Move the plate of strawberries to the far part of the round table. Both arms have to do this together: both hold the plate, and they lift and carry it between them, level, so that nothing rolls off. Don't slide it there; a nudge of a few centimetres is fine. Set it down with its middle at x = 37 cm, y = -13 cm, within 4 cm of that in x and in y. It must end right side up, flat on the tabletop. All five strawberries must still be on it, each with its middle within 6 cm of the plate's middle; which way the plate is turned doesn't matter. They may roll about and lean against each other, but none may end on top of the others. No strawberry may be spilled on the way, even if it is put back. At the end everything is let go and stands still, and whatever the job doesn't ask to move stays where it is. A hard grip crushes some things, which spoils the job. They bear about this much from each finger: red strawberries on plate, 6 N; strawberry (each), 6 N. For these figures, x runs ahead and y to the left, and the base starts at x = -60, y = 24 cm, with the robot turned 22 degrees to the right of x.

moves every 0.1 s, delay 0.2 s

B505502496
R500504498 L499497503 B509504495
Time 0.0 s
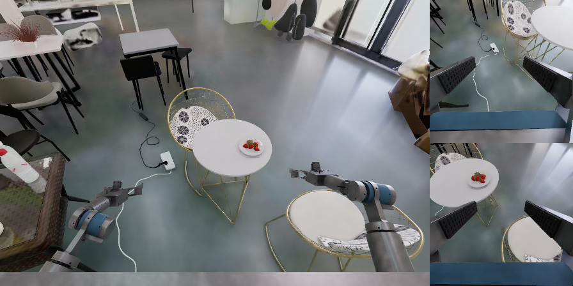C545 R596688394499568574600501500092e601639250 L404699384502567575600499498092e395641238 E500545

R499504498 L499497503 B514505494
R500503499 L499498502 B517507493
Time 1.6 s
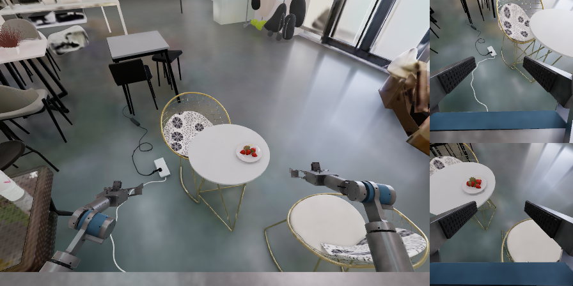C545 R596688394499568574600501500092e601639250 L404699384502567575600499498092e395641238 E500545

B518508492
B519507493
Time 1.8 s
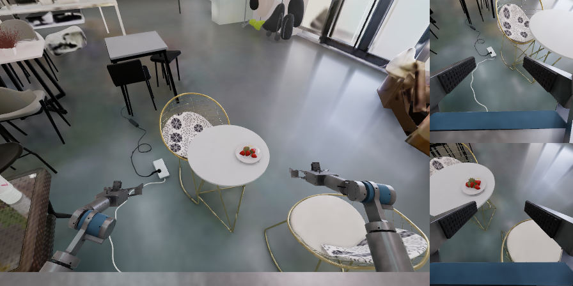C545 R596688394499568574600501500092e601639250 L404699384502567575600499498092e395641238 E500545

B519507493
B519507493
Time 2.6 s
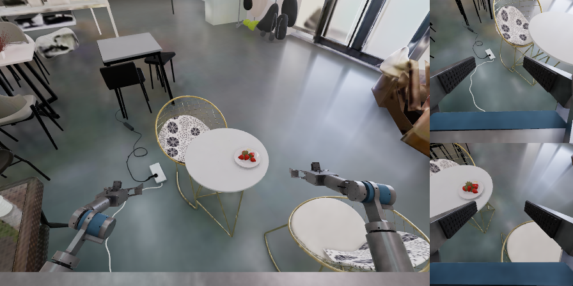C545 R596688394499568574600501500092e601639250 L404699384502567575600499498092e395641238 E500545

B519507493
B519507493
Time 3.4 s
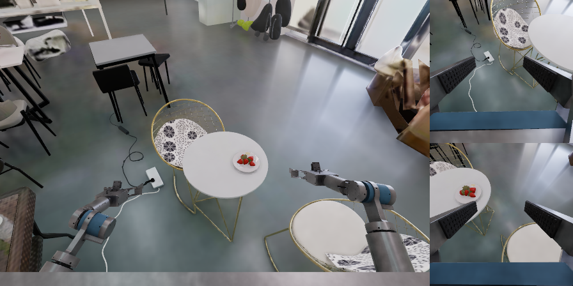C545 R596688394499568574600501500092e601639250 L404699384502567575600499498092e395641238 E500545

B518507493
B518507493
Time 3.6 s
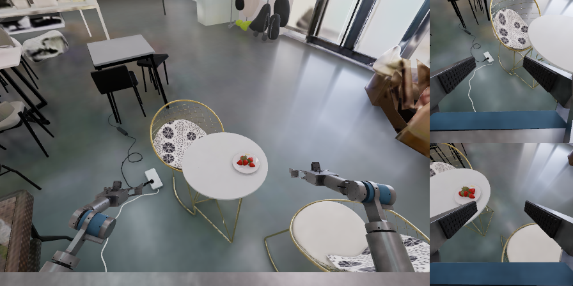C545 R596688394499568574600501500092e601639250 L404699384502567575600499498092e395641238 E500545

B518508493
B519508492
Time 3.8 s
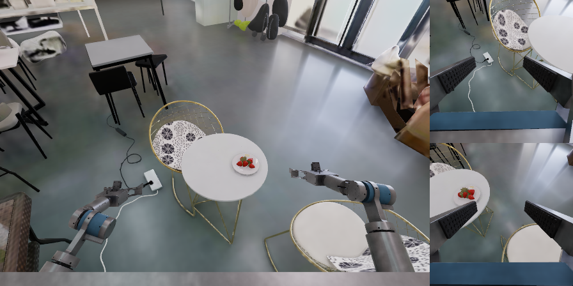C545 R596688394499568574600501500092e601639250 L404699384502567575600499498092e395641238 E500545

B519508492
B519507492
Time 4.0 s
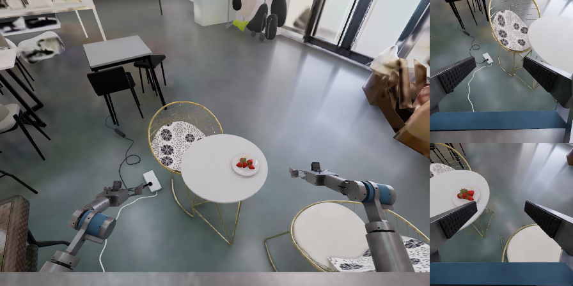C545 R596688394499568574600501500092e601639250 L404699384502567575600499498092e395641238 E500545

B518507492
B518507493
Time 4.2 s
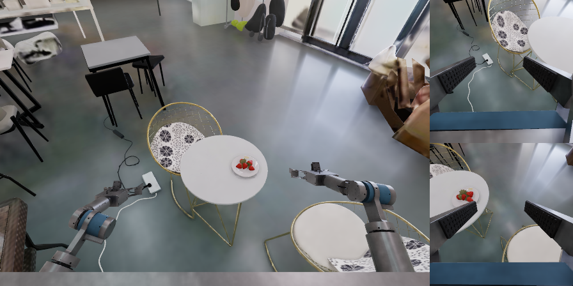C545 R596688394499568574600501500092e601639250 L404699384502567575600499498092e395641238 E500545

B518507493
B518508493
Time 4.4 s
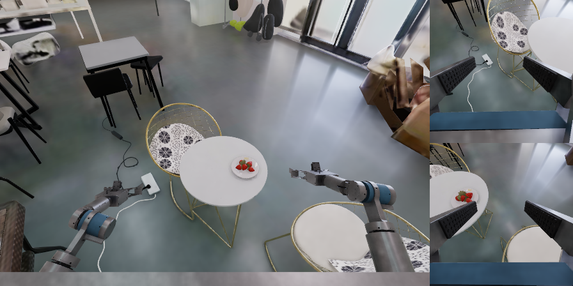C545 R596688394499568574600501500092e601639250 L404699384502567575600499498092e395641238 E500545

B518508493
B518508492
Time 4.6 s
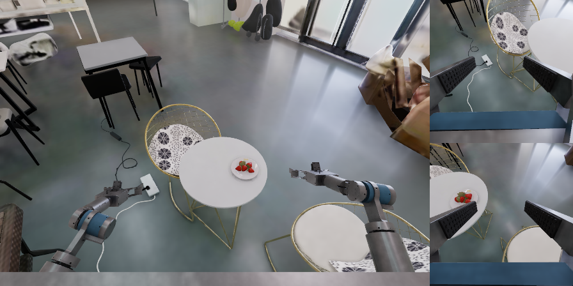C545 R596688394499568574600501500092e601639250 L404699384502567575600499498092e395641238 E500545

B518507492
B518507492
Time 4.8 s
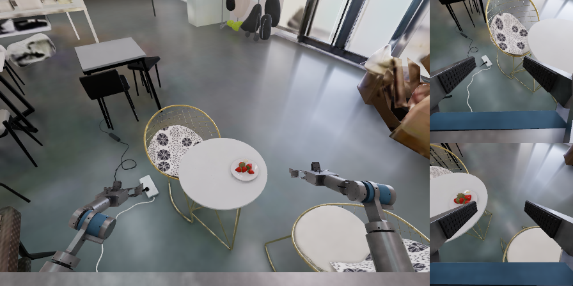C545 R596688394499568574600501500092e601639250 L404699384502567575600499498092e395641238 E500545

B518507492
B518508493
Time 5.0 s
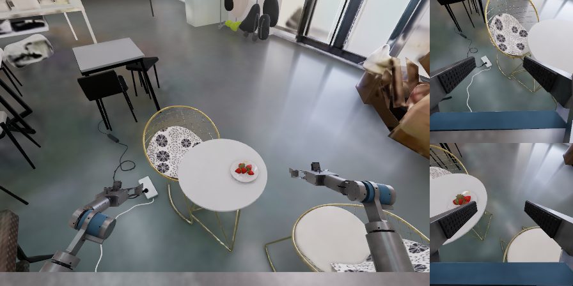C545 R596688394499568574600501500092e601639250 L404699384502567575600499498092e395641238 E500545

B519508493
B519508493
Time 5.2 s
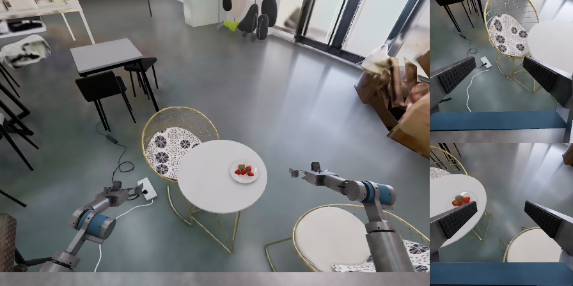C545 R596688394499568574600501500092e601639250 L404699384502567575600499498092e395641238 E500545

B519508492
B518507492
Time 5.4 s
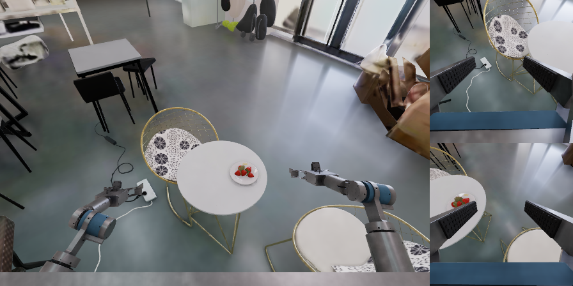C545 R596688394499568574600501500092e601639250 L404699384502567575600499498092e395641238 E500545

B518507492
B518507492
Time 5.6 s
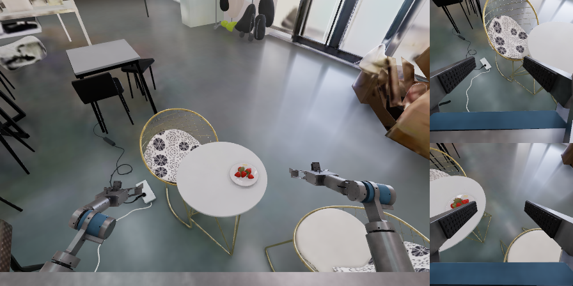C545 R596688394499568574600501500092e601639250 L404699384502567575600499498092e395641238 E500545

B518507493
B518508493
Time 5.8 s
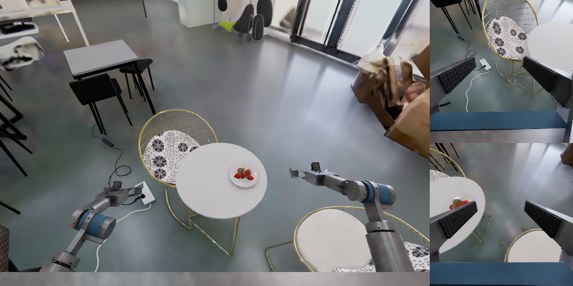C545 R596688394499568574600501500092e601639250 L404699384502567575600499498092e395641238 E500545

B518508493
B518508493
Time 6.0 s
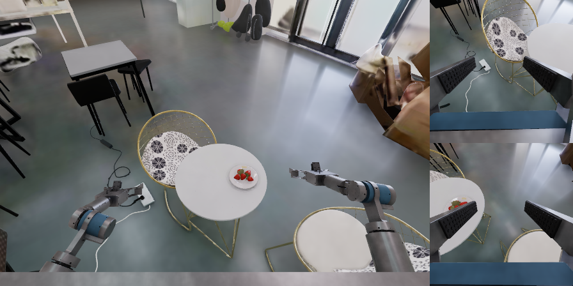C545 R596688394499568574600501500092e601639250 L404699384502567575600499498092e395641238 E500545

B518508492
B518507492
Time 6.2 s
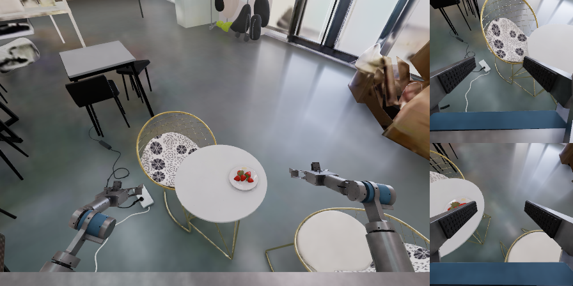C545 R596688394499568574600501500092e601639250 L404699384502567575600499498092e395641238 E500545

B518507492
B518507492
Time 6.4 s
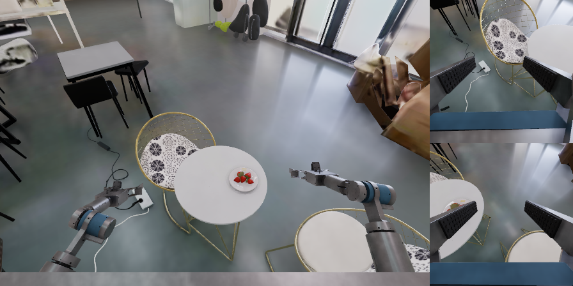C545 R596688394499568574600501500092e601639250 L404699384502567575600499498092e395641238 E500545

B518508493
B519508493
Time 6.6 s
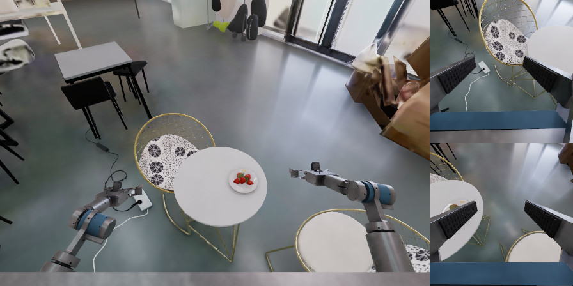C545 R596688394499568574600501500092e601639250 L404699384502567575600499498092e395641238 E500545

B519508493
B519508492
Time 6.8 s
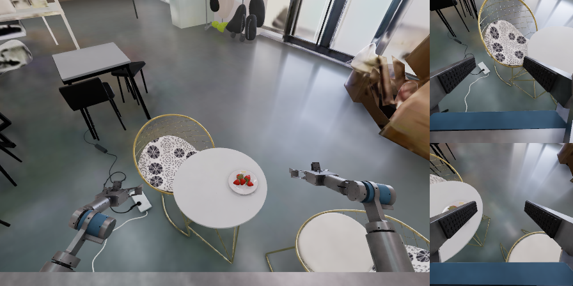C545 R596688394499568574600501500092e601639250 L404699384502567575600499498092e395641238 E500545

B518508492
B518507492
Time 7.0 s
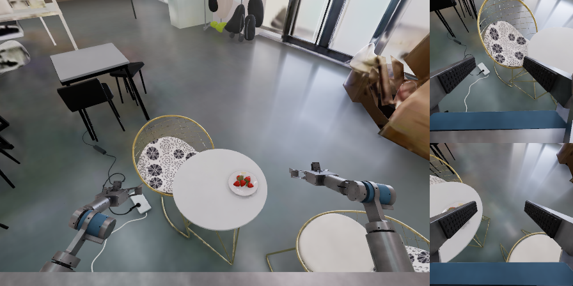C545 R596688394499568574600501500092e601639250 L404699384502567575600499498092e395641238 E500545

B518507493
B518507493
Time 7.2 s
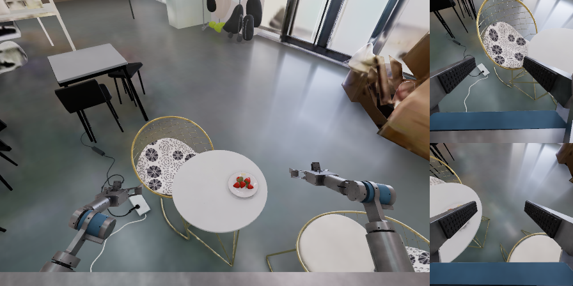C545 R596688394499568574600501500092e601639250 L404699384502567575600499498092e395641238 E500545

B518508492
B518508492
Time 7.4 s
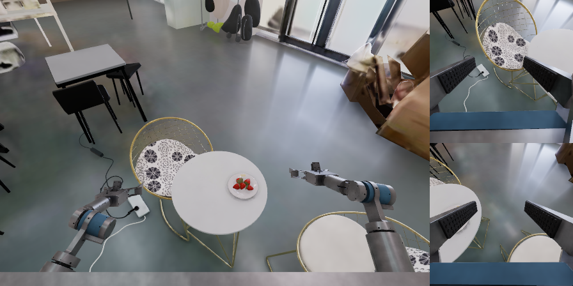C545 R596688394499568574600501500092e601639250 L404699384502567575600499498092e395641238 E500545

B518508492
B518508493
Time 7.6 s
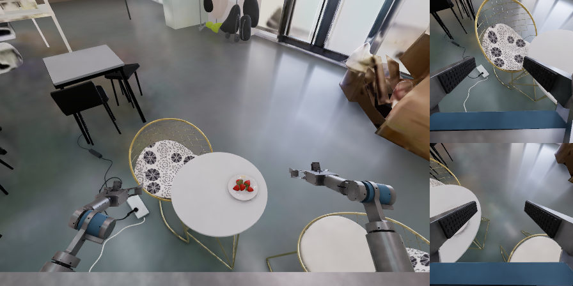C545 R596688394499568574600501500092e601639250 L404699384502567575600499498092e395641238 E500545

B518507493
B518507493
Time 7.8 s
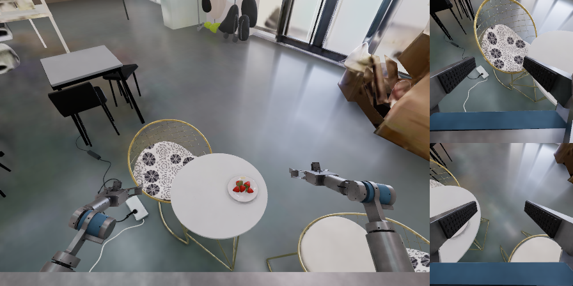C545 R596688394499568574600501500092e601639250 L404699384502567575600499498092e395641238 E500545

B518507493
B518508492
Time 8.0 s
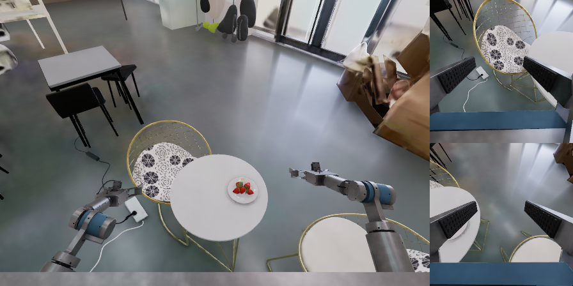C545 R596688394499568574600501500092e601639250 L404699384502567575600499498092e395641238 E500545

B518508492
B518508492
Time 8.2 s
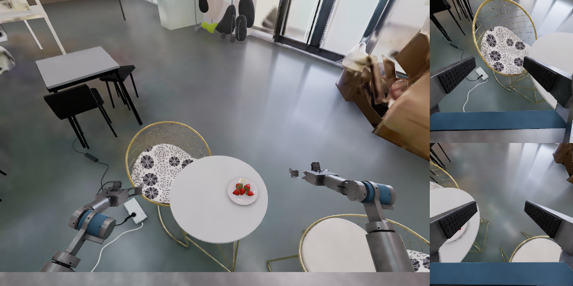C545 R596688394499568574600501500092e601639250 L404699384502567575600499498092e395641238 E500545

B518508492
B518508493
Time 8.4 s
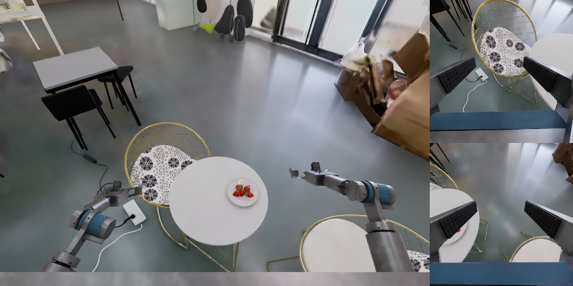C545 R596688394499568574600501500092e601639250 L404699384502567575600499498092e395641238 E500545

B518507493
B519507493
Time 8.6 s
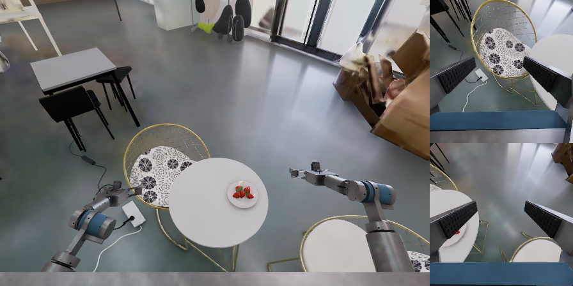C545 R596688394499568574600501500092e601639250 L404699384502567575600499498092e395641238 E500545

B519507493
B519508492
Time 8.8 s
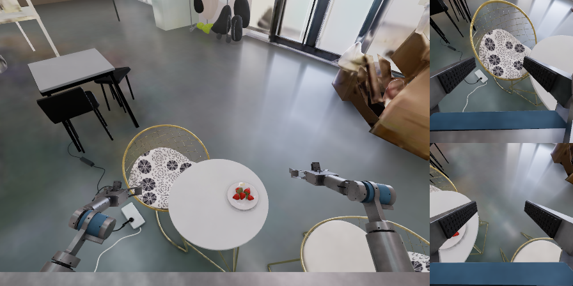C545 R596688394499568574600501500092e601639250 L404699384502567575600499498092e395641238 E500545

B518508492
B518508492
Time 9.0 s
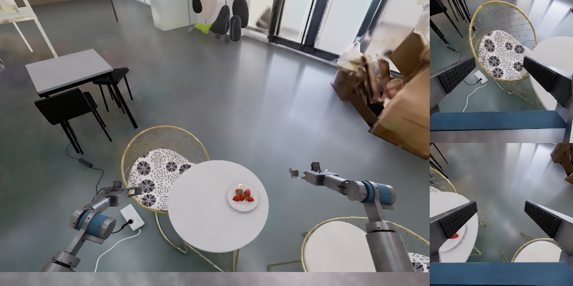C545 R596688394499568574600501500092e601639250 L404699384502567575600499498092e395641238 E500545

B518508493
B518507493
